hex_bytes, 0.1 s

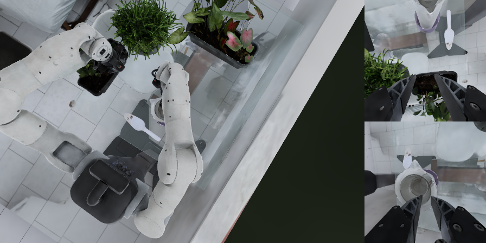R -62 920 163, -13 98 -17, 49 21 84, 19. L -289 855 312, 3 100 3, -67 4 -74, 43. Camera 1191, 0 100 7, 100 0 0

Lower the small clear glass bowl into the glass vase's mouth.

7BE7D77597EA8077FF915800800800800800800757
